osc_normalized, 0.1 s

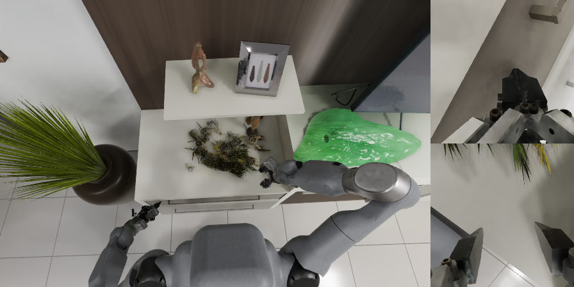R 373 -228 77, 16 14 -98, 71 -70 2, 54. L 310 335 -91, 65 -41 -64, -75 -47 -46, 0. Camera 64 25 1258, 40 -1 -91, -3 -100 -1

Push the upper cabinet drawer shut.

[0.000, 0.000, 0.000, 0.000, 0.000, 0.000, -0.24, 0.005, 0.002, 0.002, 0.000, 0.000, 0.000, 1.00]
